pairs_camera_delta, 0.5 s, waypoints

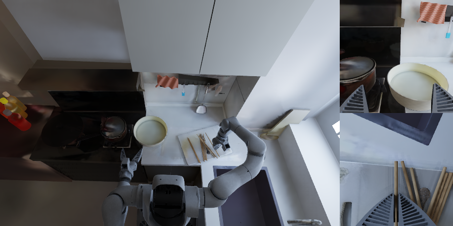R 376 294 1463, -2 58 81, -93 30 -24, 5. L -263 257 1243, 2 -59 81, 100 1 -2, 119. Camera 1412, 2 -57 -82

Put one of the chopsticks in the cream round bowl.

R: position x=-58 y=-48 z=-34 rotation rx=+0.6 ry=-0.1 rz=-0.2 grip=-4
